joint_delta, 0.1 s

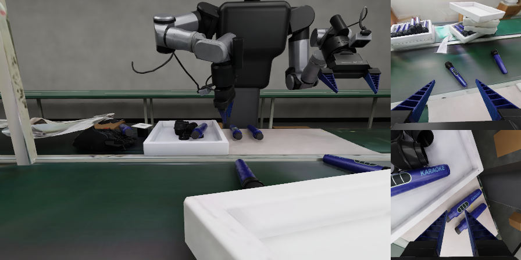R joints -64 -52 70 -102 -91 81 89, 232 -126 92, -41 5 -91, -81 45 39, 45. L joints -8 8 8 -137 14 84 91, 438 228 219, 79 -10 -60, -12 -99 1, 103. Camera 1073 -229 262, -97 -3 -26, -3 100 0

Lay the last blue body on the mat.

R489489494507493515399499
